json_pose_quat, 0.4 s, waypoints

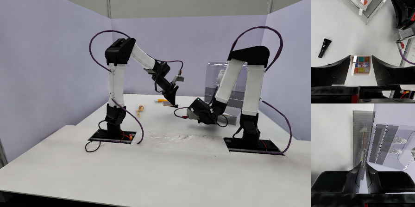R 220 -193 50, 95 -15 -27, 27 -2 96, 10. L 292 37 95, 11 -70 -71, -98 -20 5, 68. Camera -674 9 403, 94 13 -32, 14 -99 0
{"right": {"position": [0.220, -0.193, 0.050], "rotation": [0.465, 0.598, 0.526, 0.387], "gripper": 0.010}, "left": {"position": [0.292, 0.037, 0.095], "rotation": [0.259, 0.722, -0.576, 0.282], "gripper": 0.068}}

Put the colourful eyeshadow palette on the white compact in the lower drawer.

{"right": {"position": [0.220, -0.192, 0.050], "rotation": [0.464, 0.598, 0.526, 0.388], "gripper": 0.000}, "left": {"position": [0.309, -0.138, 0.135], "rotation": [0.242, 0.746, -0.525, 0.331], "gripper": 0.052}}
